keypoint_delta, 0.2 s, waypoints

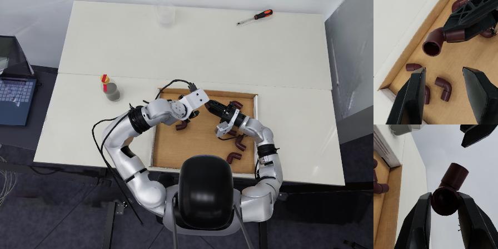R 92 851 360, -88 -2 48, 11 -98 18, 22. L 36 811 332, 44 79 43, 53 16 -84, 37. Camera 1003, 2 95 32, 100 -2 0

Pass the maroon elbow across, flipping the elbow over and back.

R500505497506494512488517482 L500500500502501496498500504
